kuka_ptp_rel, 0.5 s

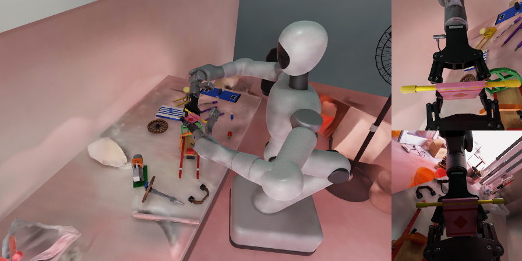R joints 71 40 -74 -78 37 -27 52, 475 37 268, -2 96 -27, 70 21 68, 58. L joints -89 59 108 -101 -38 -20 -10, 491 50 245, 44 -87 -20, -70 -20 -68, 70. Camera 349 975 1016, 8 -74 -66, -99 -11 0

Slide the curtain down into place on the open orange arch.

R: GRIP(16.5)
L: PTP_REL {A1 0.13, A2 -1.02, A3 -0.07, A4 0.47, A5 0.03, A6 0.21, A7 0.25}
L: GRIP(66.2)
